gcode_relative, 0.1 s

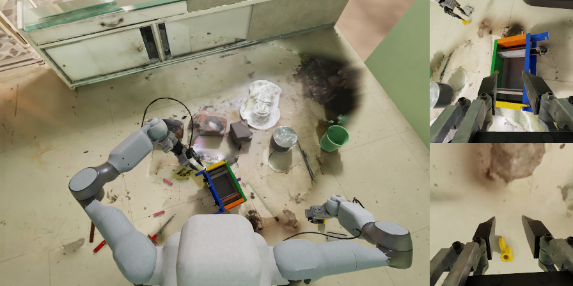R 199 -554 106, -7 5 -100, 100 2 -7, 34. L 412 70 378, -38 -64 -67, -47 76 -45, 31. Camera 46 15 1509, 41 -2 -91, 0 -100 2

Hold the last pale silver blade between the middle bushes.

T1 G91 G1 X-7.4 Y-12.7 Z-2.4 A-1.0 B-0.2 C-0.5 S35.5
T2 G91 G1 X0.0 Y0.0 Z0.0 A0.0 B0.0 C0.0 S32.7
